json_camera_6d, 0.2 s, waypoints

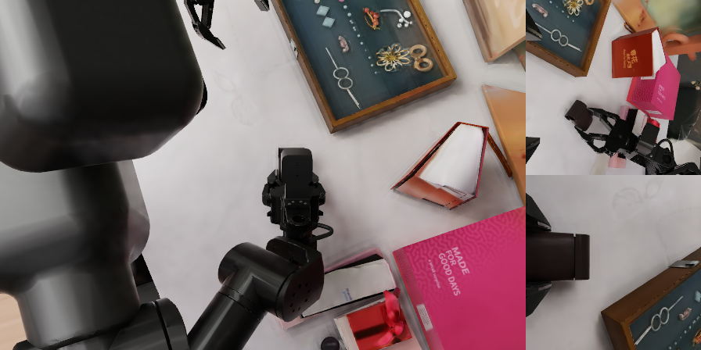R 53 5 1185, -1 -48 88, 100 -1 0, 49. L -29 -233 1053, 55 70 45, -73 67 -13, 89. Camera 1190, 0 -19 -98
{"right": {"position": [0.053, 0.005, 1.185], "rotation": [-0.009, -0.879, -0.478, 1.000, -0.012, 0.003], "gripper": 0.049}, "left": {"position": [-0.029, -0.233, 1.053], "rotation": [0.397, 0.258, -0.881, -0.733, 0.667, -0.134], "gripper": 0.089}}

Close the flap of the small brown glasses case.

{"right": {"position": [0.053, 0.005, 1.190], "rotation": [-0.005, -0.878, -0.478, 1.000, -0.008, 0.005], "gripper": 0.004}, "left": {"position": [-0.029, -0.233, 1.053], "rotation": [0.397, 0.258, -0.881, -0.733, 0.667, -0.134], "gripper": 0.090}}
